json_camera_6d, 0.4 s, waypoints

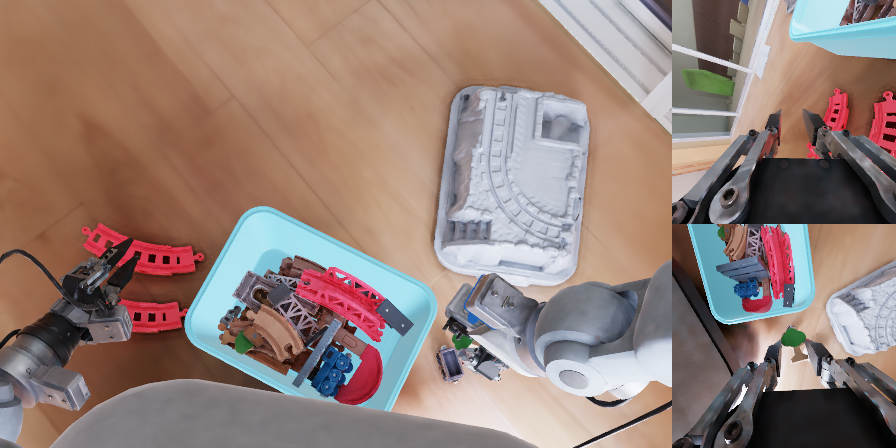R 171 152 985, -20 16 97, 55 -80 25, 34. L -284 39 1060, 41 -62 67, 10 76 64, 29. Camera 1203, 0 -25 -97
{"right": {"position": [0.171, 0.152, 0.985], "rotation": [-0.810, -0.583, -0.067, 0.553, -0.796, 0.245], "gripper": 0.034}, "left": {"position": [-0.284, 0.039, 1.060], "rotation": [0.908, 0.191, -0.372, 0.104, 0.759, 0.642], "gripper": 0.029}}

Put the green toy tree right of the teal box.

{"right": {"position": [0.204, 0.123, 1.062], "rotation": [-0.537, -0.842, -0.055, 0.836, -0.540, 0.102], "gripper": 0.000}, "left": {"position": [-0.157, 0.004, 1.056], "rotation": [0.899, 0.112, -0.424, 0.051, 0.934, 0.353], "gripper": 0.028}}
